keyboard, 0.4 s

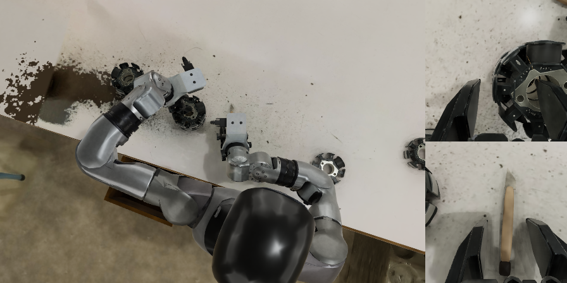R 45 806 193, -6 70 71, 100 5 3, 35. L -74 752 248, 35 93 12, 33 -1 -94, 50. Camera 818, -1 98 18, 100 1 0

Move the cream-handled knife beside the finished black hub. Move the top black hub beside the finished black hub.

R> f1 x35 L> a1 f3 s3 k1 x43
